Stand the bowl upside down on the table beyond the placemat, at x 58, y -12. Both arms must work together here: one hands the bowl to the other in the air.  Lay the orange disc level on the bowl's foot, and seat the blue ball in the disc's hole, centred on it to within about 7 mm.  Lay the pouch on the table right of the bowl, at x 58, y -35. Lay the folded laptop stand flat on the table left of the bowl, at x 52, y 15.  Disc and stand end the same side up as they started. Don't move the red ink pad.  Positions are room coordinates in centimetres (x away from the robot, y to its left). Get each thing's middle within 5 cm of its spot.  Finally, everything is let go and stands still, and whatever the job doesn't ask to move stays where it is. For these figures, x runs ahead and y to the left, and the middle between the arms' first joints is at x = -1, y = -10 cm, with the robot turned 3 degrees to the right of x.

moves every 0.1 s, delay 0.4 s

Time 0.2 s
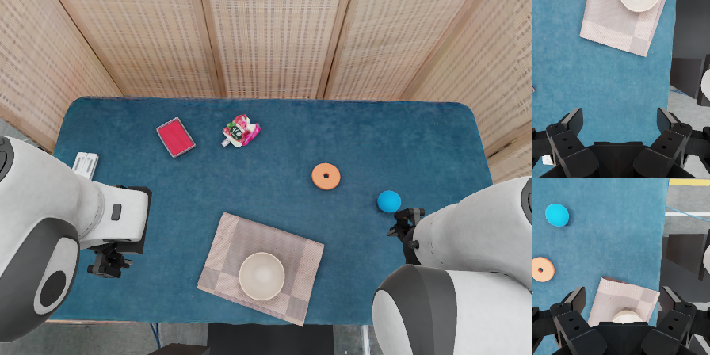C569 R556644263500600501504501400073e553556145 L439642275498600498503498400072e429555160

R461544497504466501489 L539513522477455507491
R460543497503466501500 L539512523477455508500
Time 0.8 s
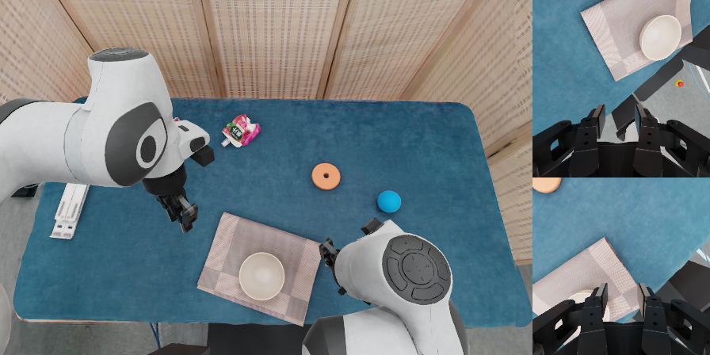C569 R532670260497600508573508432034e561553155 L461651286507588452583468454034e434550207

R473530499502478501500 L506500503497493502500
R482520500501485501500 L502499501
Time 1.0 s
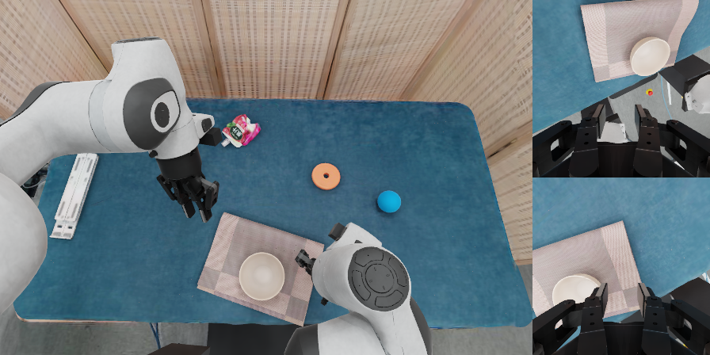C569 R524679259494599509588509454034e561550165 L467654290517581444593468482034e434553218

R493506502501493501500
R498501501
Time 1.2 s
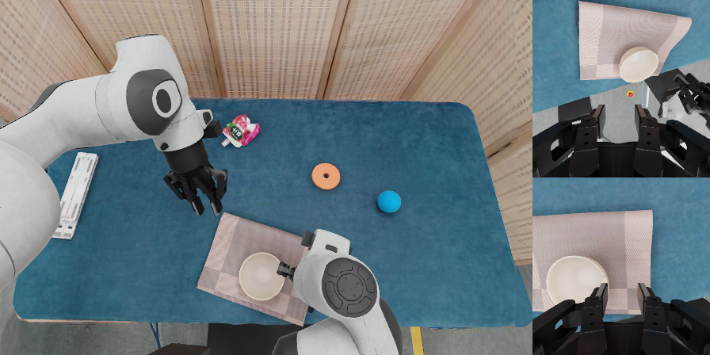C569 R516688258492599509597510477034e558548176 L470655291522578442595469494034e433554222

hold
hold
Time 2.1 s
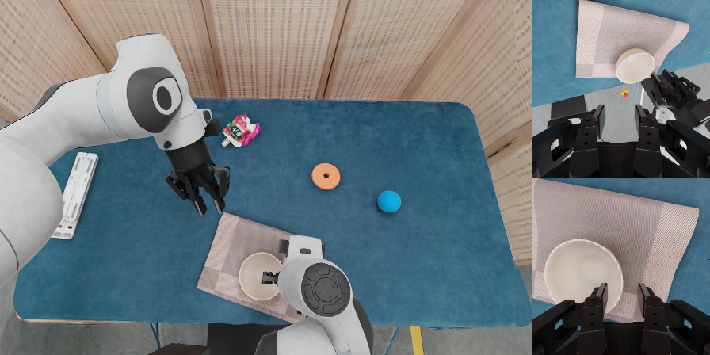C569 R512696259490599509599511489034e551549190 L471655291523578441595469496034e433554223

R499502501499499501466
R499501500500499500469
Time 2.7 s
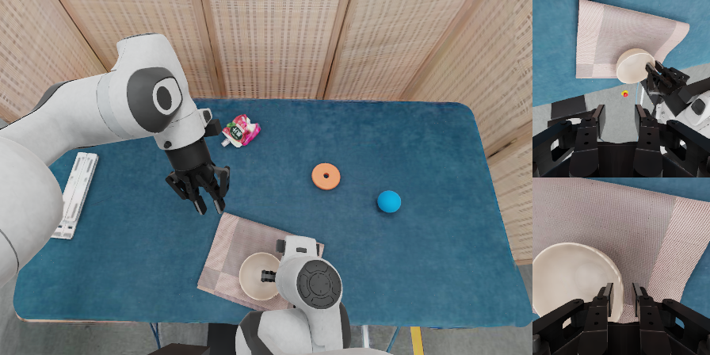C569 R510705260489599508599512490013e542551199 L471655291523578441595469496034e433554223

R500501500500500500495
R500493500 L505501502498495500500
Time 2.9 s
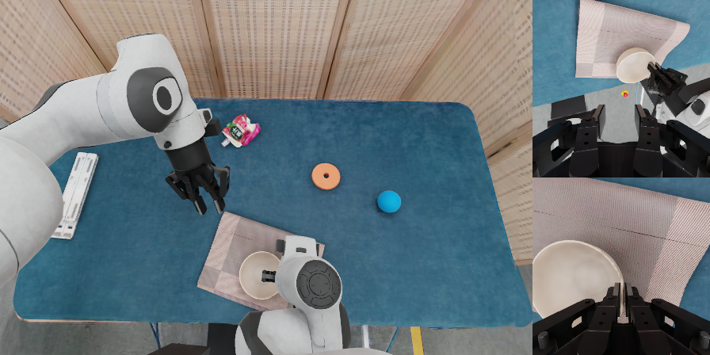C569 R510705260489599509599512490005e542551199 L471655291523578441595469496034e433554223

R500485501 L509503505495490501500
R500470508499507500495 L517507509490482502500
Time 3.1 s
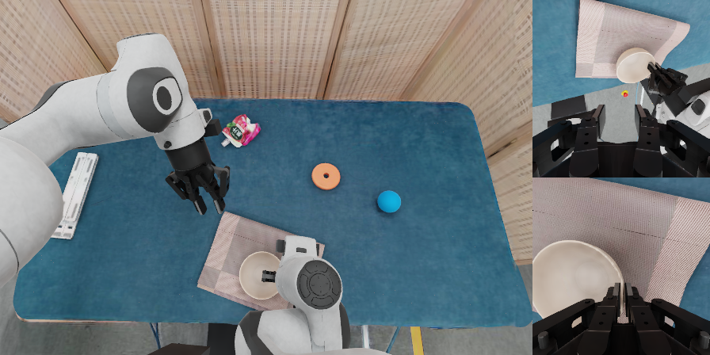C569 R510705260489599509599512489005e541551199 L471655291523578441595469496034e433554223

R500461516498513501495 L522509513487475504500
R497462531498520501495 L530511517484467505500
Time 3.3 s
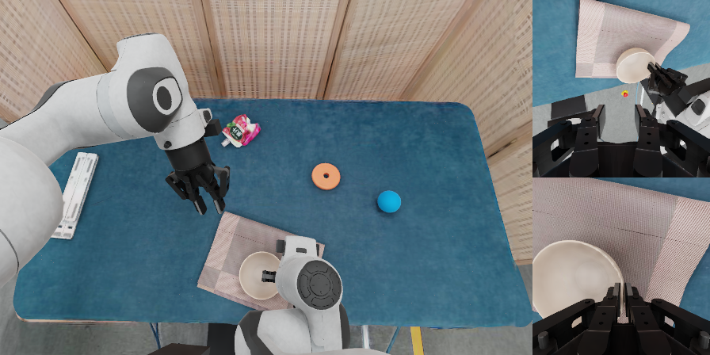C569 R510704260489599509599512490005e543551198 L471655292524577441595470499034e433555224

R494468538497527502495 L534511519482462506500
R493476539497527502495 L536512520482461506500
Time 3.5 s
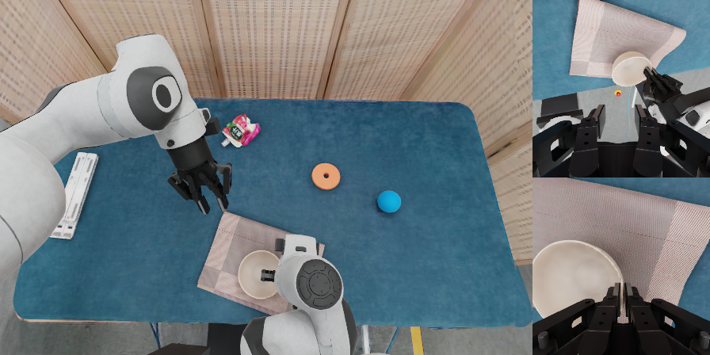C569 R510699261489599509598513485005e548549194 L474656293530574439595473514034e433556227

R494477537497525502495 L534513519482462506500
R496483526498518501495 L530511516485467505500
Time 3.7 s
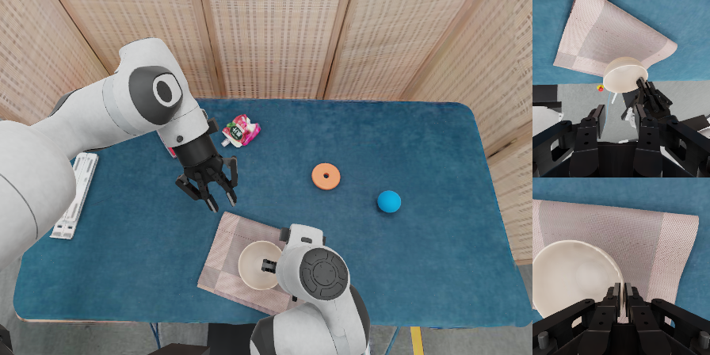C569 R510689267488599509594514470005e552549189 L480658297541568440590481540034e433559232

R496489517498511500495 L525510513488472504500
R499497506499505500495 L517506509492481503500
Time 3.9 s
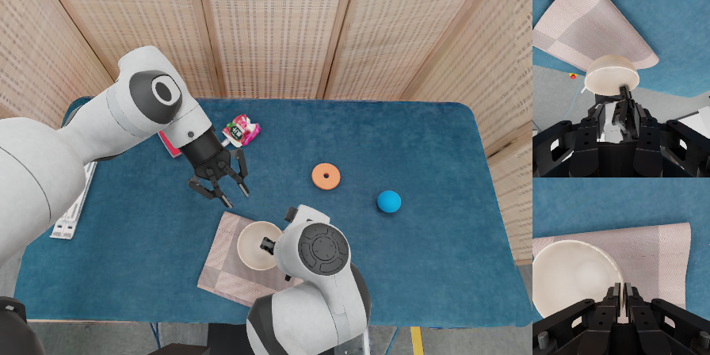C569 R509684276488599510585515450005e552548189 L488661301555562444574493566034e433560235

R500500502 L511503505495488502500
L504500502497494501500
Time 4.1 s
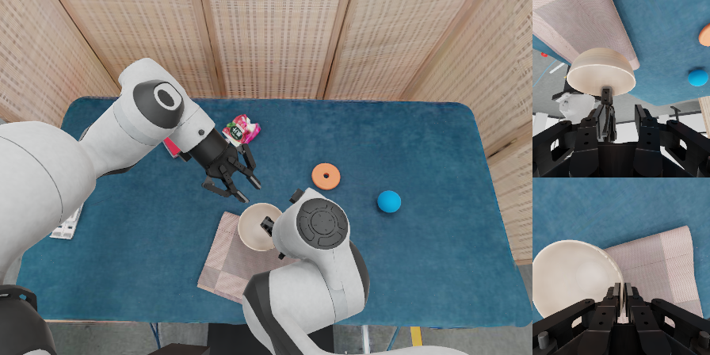C569 R508679282488599510577515438005e552549190 L494664305566558453555505583034e433561236

hold
hold
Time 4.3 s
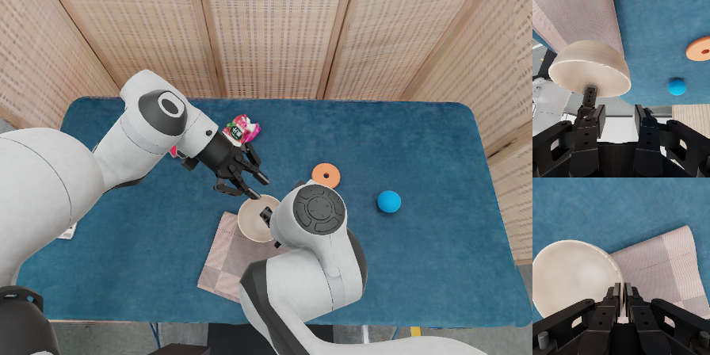C569 R507678284489599510574515434005e551549191 L498666307571557459542512590034e434561236

hold
hold
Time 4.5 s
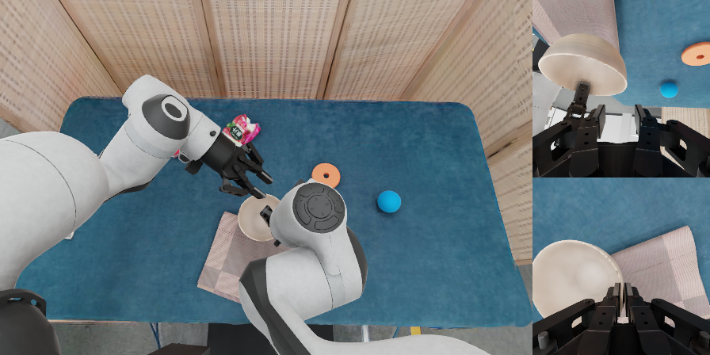C569 R508679284489599510574515434005e551549191 L499666307573557461537515592034e434561236

L501506499
L502513499499500499500
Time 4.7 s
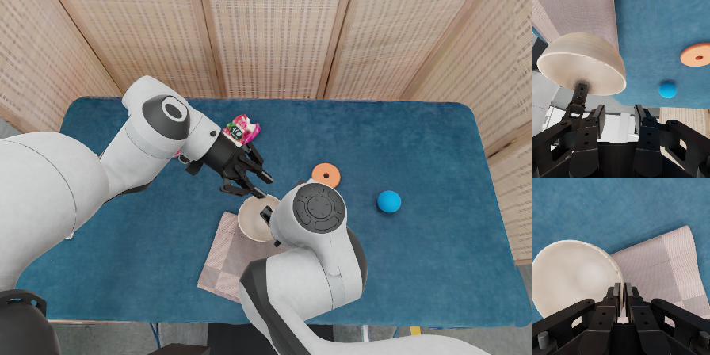C569 R508679284489599510574515434005e551549191 L499666307573557461537515592034e434561236

L505520499
L506522500498500499500
L506517500
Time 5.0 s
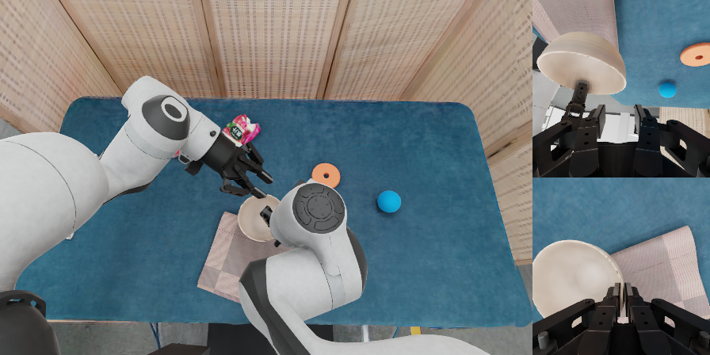C569 R508679284489599510574515434005e551549191 L499666307573557461537515592034e434561236

L505512500
L503506501501499500466
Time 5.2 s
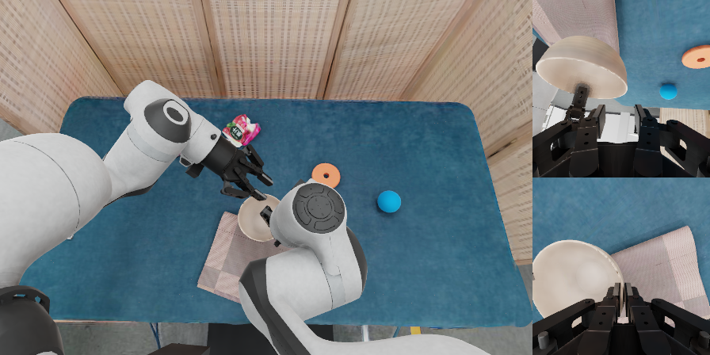C569 R508679284489599510574515434005e551549191 L500670306573555460537516591034e434562238

L502502501500500499466
L501501500500500500470
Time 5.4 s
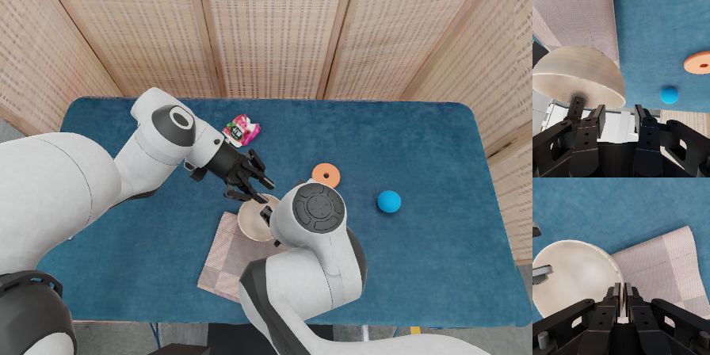C569 R508679284489599510574515434005e551549191 L501674306573555460537517591034e435564240

L500500501500500500479
L500500501500500500489
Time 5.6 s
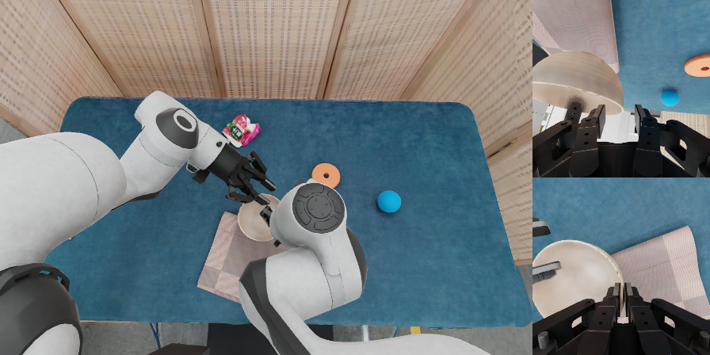C569 R508679284489599510574515434005e551549191 L502676306573555460537517591030e435565241

hold
hold
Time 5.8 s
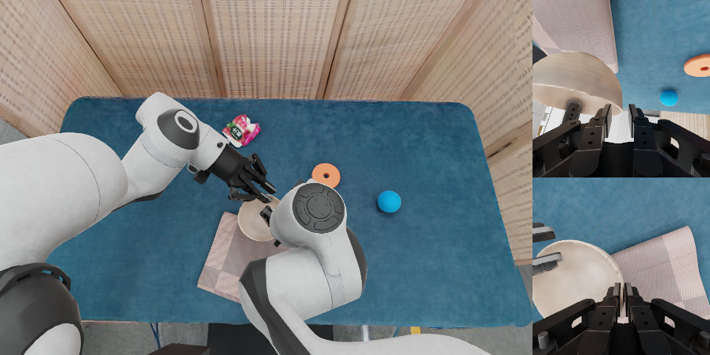C569 R508679284489599510574515434005e551549191 L502676306574555460537517591011e435565241

hold
R501500500500500500533
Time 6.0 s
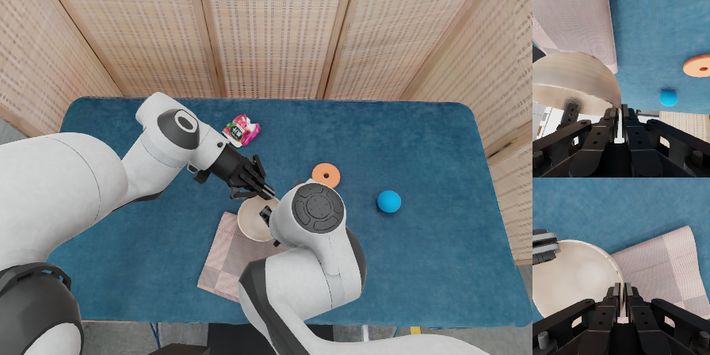C569 R507679284489599510574515435005e551549191 L502676306574555461537517592004e435565241

R500500500500500500533
R500500500500500500531
R499501499500500500522
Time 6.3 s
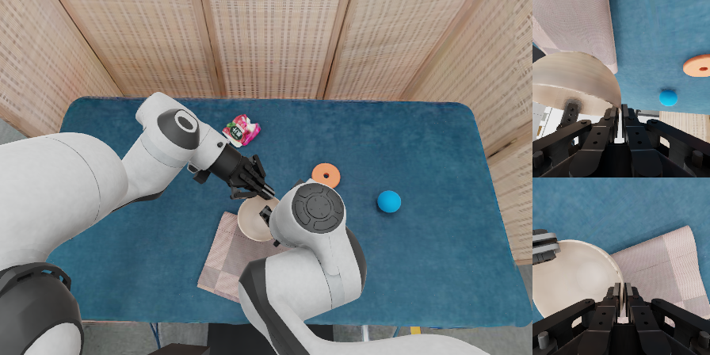C569 R507679284489599510574515434005e551549191 L502676306574555461537517592004e435565241

R498490499500500500514
R498480499500500500505
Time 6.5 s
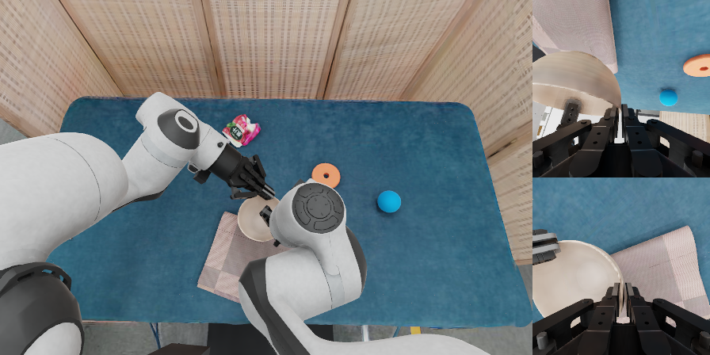C569 R508679284489599510574515434016e551549191 L502676306574554460537517591004e435565241

R510484513499500499540 L501502502507501498496
R521498527498500497540 L501503503513503496496
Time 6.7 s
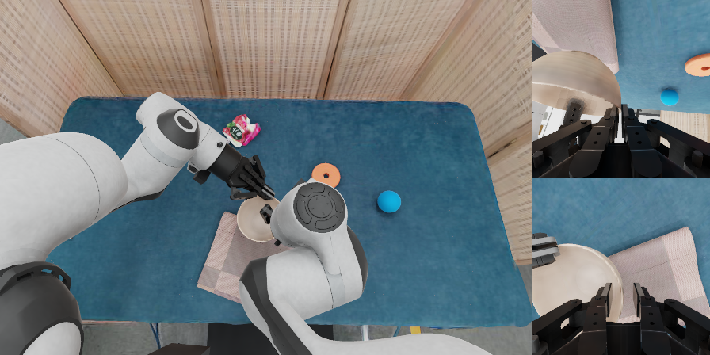C569 R508679284489599510574515434033e551549191 L502676306574554460537517591004e435565241

R530525541497500496540 L502504502523506493496
R528538544497500497535 L502504503531509490496
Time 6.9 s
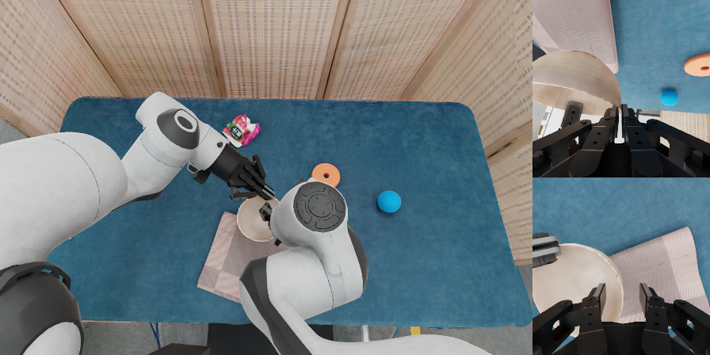C569 R508675284489599510574515434039e552549189 L502676306574555460537517591004e435565241

R526544544497500498526 L502506505538510487496
R528542544498500497518 L503505502537511486496
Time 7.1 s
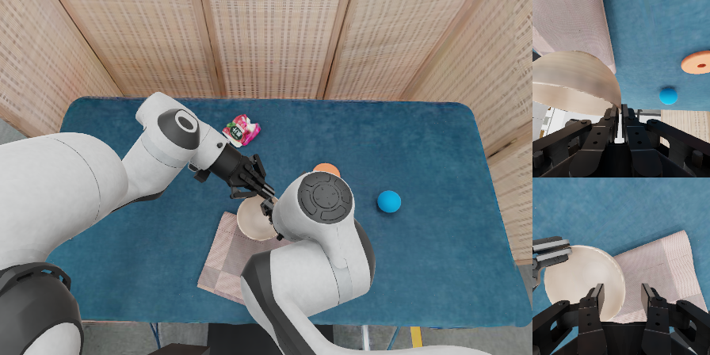C569 R513674289490599509574513434051e552549192 L502677307574556463540507591004e435564240

R514522526499499498509 L500504503525505492496
R513521525499499499500 L501504502524505492496
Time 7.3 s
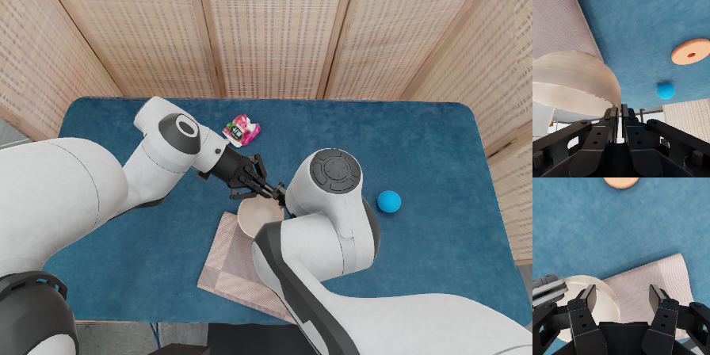C569 R518679296492599507574510434063e549551199 L502678308575558469545489588004e435563239

R505510513 L502500502520506494496
R519527528498500498500 L501503503523505492496
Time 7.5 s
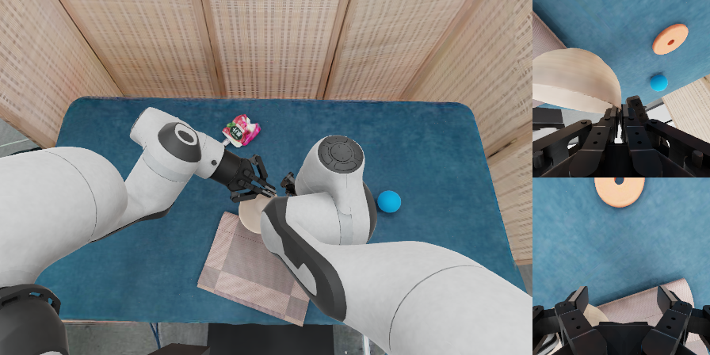C569 R527691308495600504574506433085e545556214 L503679310580557480551454573004e434562237

R509517517 L501503502519506494496
R512522525498500499500 L501505504522505491496
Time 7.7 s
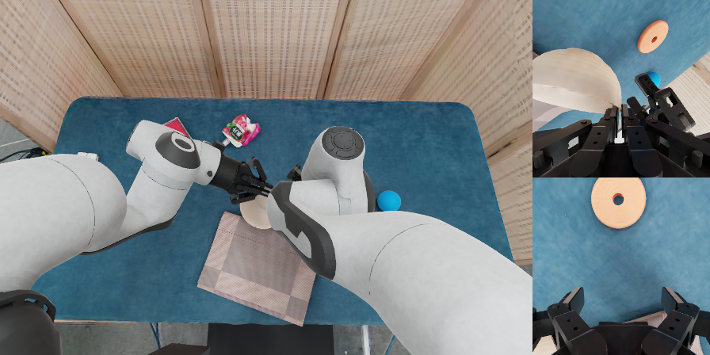C569 R528694311496600504575506434085e543559220 L503680310582555486551440562004e434561236

R506511512 L501504503519506494496
R513520523499500499500 L501504505523505491496
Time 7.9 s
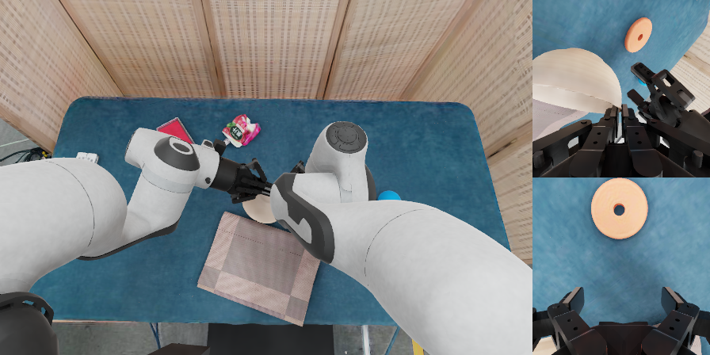C569 R532698315497600503575504434085e543561224 L504680311584553490550432553004e434561236

R506513514 L502502502519505494496
R505513514 L502505503523505491496
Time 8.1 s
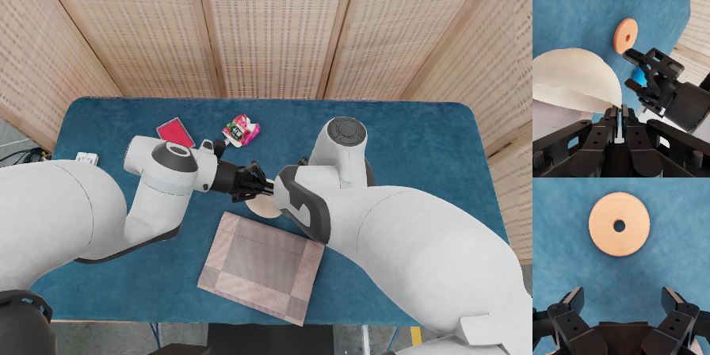C569 R535703320498600502575502434085e542566230 L504681311587549494548419534004e433562237

R500504505 L501504502520506494496
R503506509499500500500 L501505505525506490496
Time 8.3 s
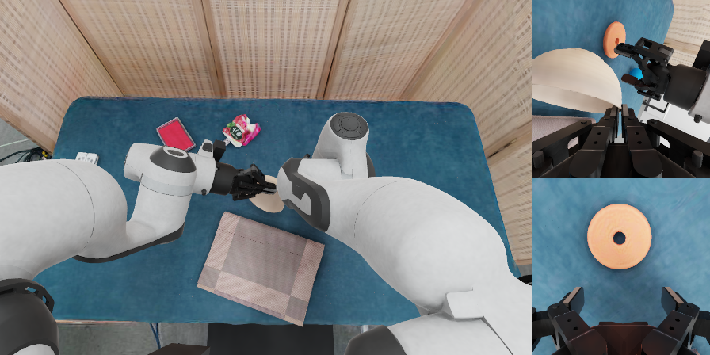C569 R539707324499600501575501434085e542569234 L504682312589545498545412518004e432563239

R501506506 L501507506535510489496
R498504504 L501506505524506491496
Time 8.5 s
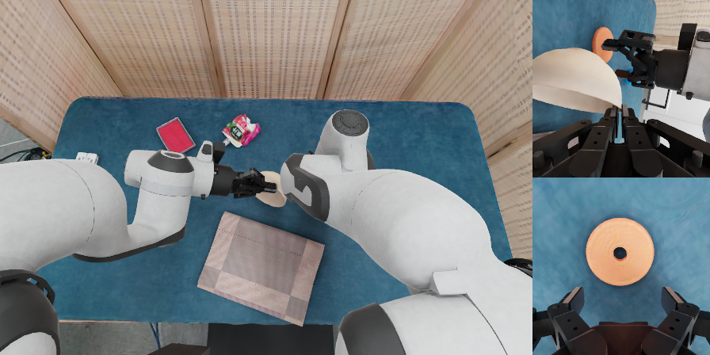C569 R540710327500600501575501434085e542572237 L505683313591540500540409501004e431564241

R496499499 L500510505525507491496
R496498498 L503509505534510490496
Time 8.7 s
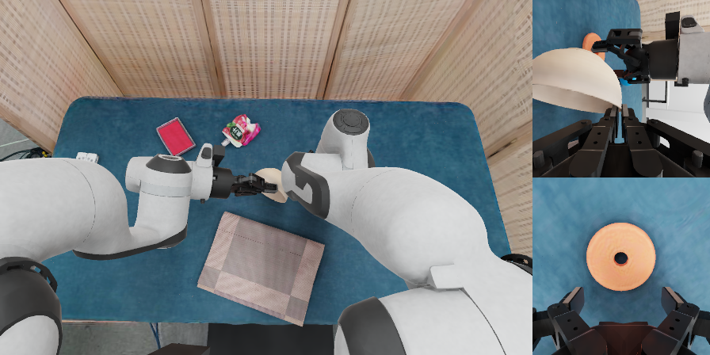C569 R541710328500600500575500434085e542573238 L505683313594535502534408484004e429567244

R498499498 L502517505533510487496
R498499499 L498525504523507492496
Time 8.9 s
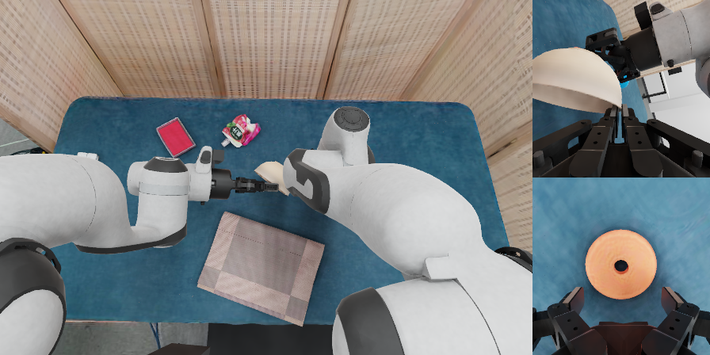C569 R542712329500600500575500434085e542574239 L505685314596527503527410466004e428569246

R497499500 L500519504515505495496
R497499500 L502508502508502499496
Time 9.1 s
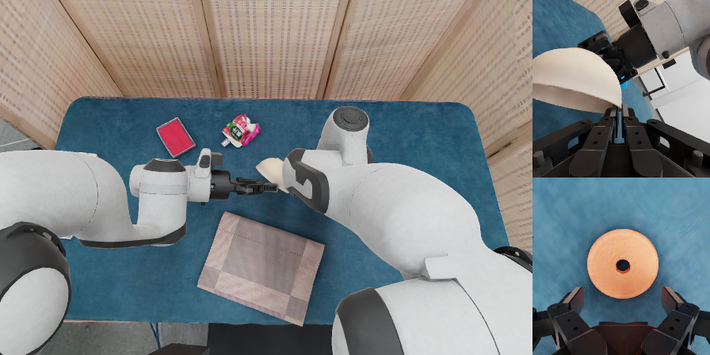C569 R542712329500600500575500434085e542574239 L506686315598518501515422439004e425575252

R498499499 L502501500
R498499499
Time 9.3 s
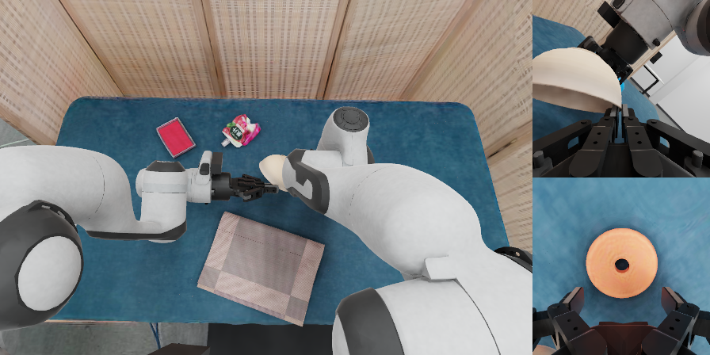C569 R542712329500600500575500434085e542574239 L505692316600510499505434425004e423582258

R498499499
R498500499
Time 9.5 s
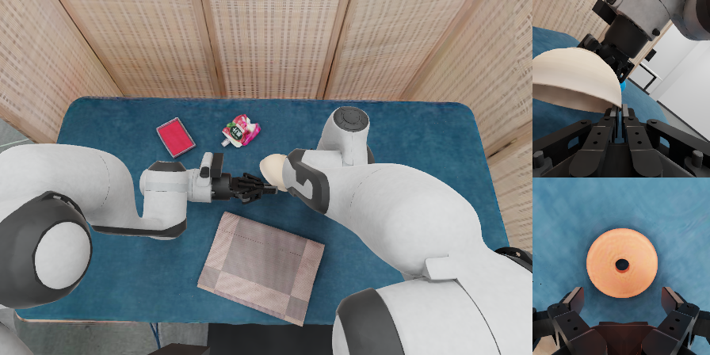C569 R542712329500600500575500434085e542574239 L506695317600509497503439421004e423586260

R498500499
hold
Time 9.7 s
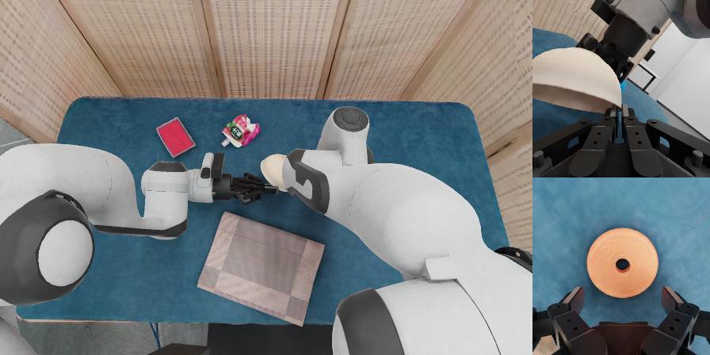C569 R542711329500600500575500434085e542574239 L506694317600509497503439421004e423586260

hold
hold
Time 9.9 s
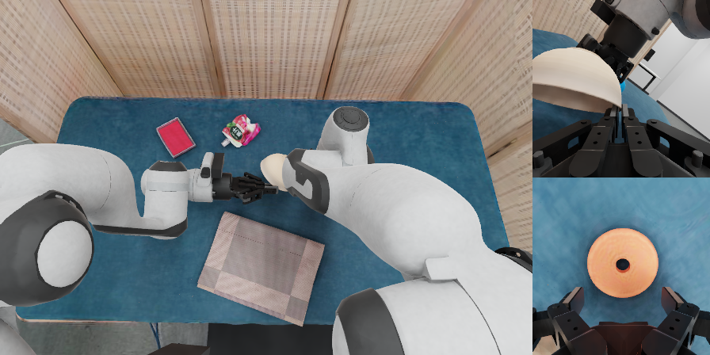C569 R542711329500600500575500434085e542574239 L506694317600509497503439421004e423586260

hold
hold
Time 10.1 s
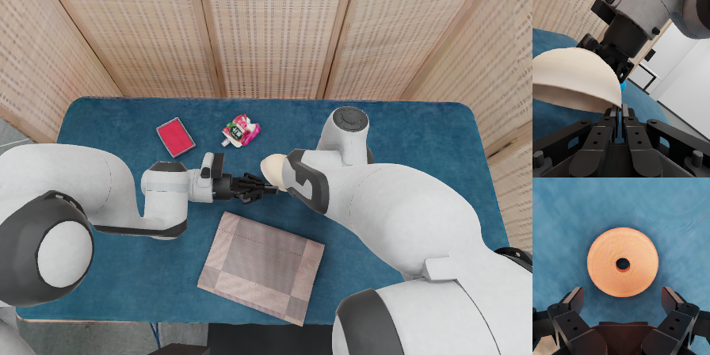C569 R541711329500600500575500434085e542574239 L506694317600509497503439421004e423586260

hold
hold
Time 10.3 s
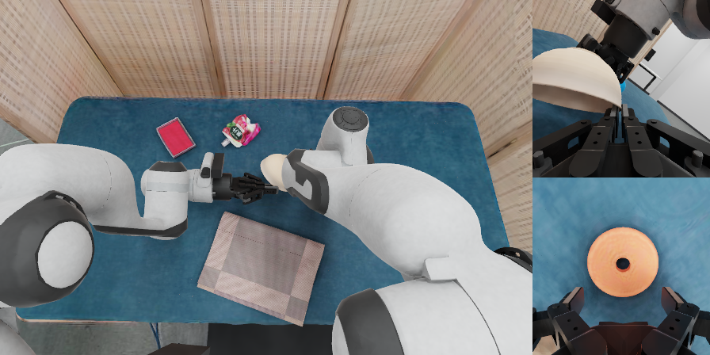C569 R541711329500600500575500434085e542574239 L506694316600509497504439421004e423586260

R499509499 L499508499
R499518498 L498516497
R499521499 L499519498
R500517501 L500516500
R503506506 L497510503497500505534
R506502509 L493509503494499511534
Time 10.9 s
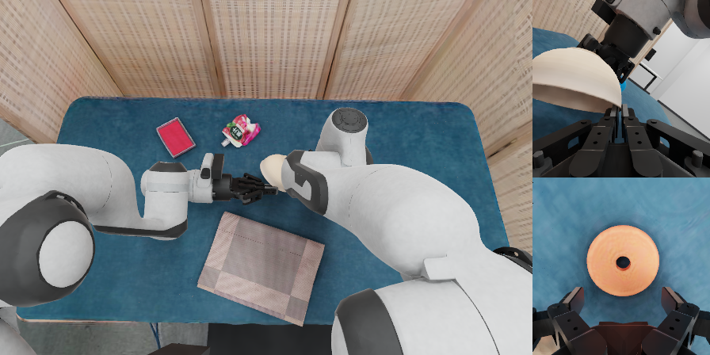C569 R541714328500600500575500434085e542575240 L506697316600509498504439421004e423587261

R505501507500500500460 L489510503492498517532
R501501503500500500460 L489509501491498518523
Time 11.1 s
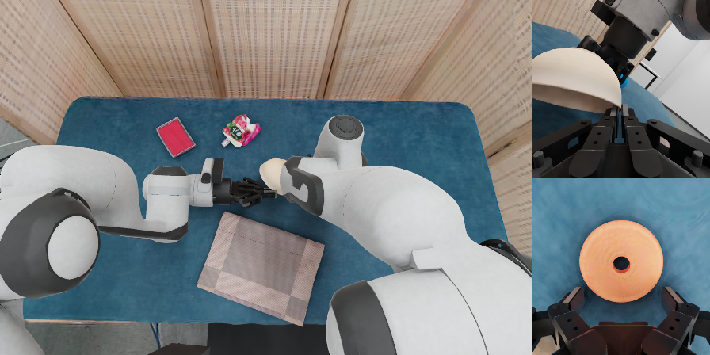C569 R541718328500600500575500434085e541577242 L505700316600509498504439421004e423589262

R499501500500500500460 L489511502491498519514
R500501500500500500460 L488512503491497519505
